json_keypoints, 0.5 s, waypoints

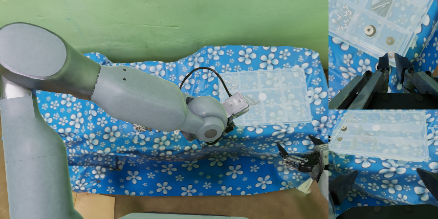R 294 -329 105, 78 22 -59, 26 -97 -3, 101. L 367 -136 94, 27 -32 -91, -87 -49 -8, 13. Camera 140 2 873, 31 9 -95, 2 -100 -9
{"right": {"points": [201.0, -356.0, 176.2, 278.7, -270.5, 107.3, 309.7, -387.8, 103.6]}, "left": {"points": [334.9, -97.5, 202.7, 352.8, -144.3, 92.4, 381.2, -128.3, 95.1]}}

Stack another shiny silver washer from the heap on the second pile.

{"left": {"points": [340.9, -107.6, 201.6, 362.1, -154.3, 92.2, 386.1, -140.4, 94.5]}}
